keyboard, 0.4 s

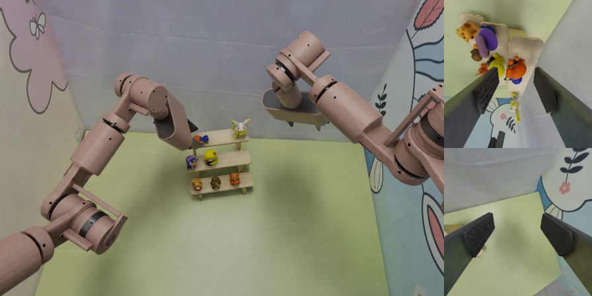R 230 798 571, 37 88 29, 90 -26 -36, 68. L -80 874 575, 38 90 19, -27 -9 96, 50. Camera 1062, 0 85 52, 100 0 0

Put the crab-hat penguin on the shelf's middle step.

L> d5 f14 x1
